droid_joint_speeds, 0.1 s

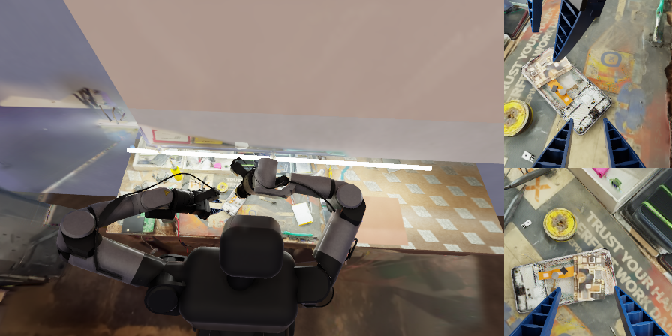R joints -97 -52 68 -111 96 -72 126, 387 20 71, 27 33 -91, 77 -64 0, 56. L joints 39 124 33 -133 -22 -22 -16, 307 114 65, 21 -71 -67, -96 -28 0, 30. Camera -83 -42 1116, 48 3 -88, 5 -100 0

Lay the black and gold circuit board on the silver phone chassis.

done
